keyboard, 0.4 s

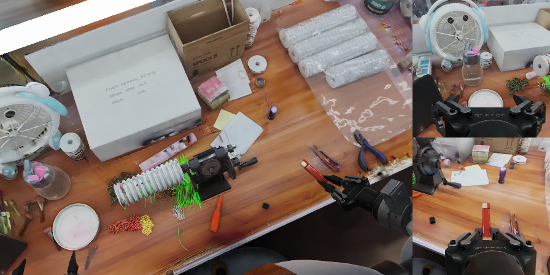R 296 957 238, -49 70 51, 72 0 69, 16. L -330 846 48, -12 59 80, 99 -1 15, 102. Camera 1018, 0 94 35, 100 0 0

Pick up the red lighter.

R> a50 r10 s23 k2 q14 j1 x16 L> d21 f3 w4 e5 l1 x51
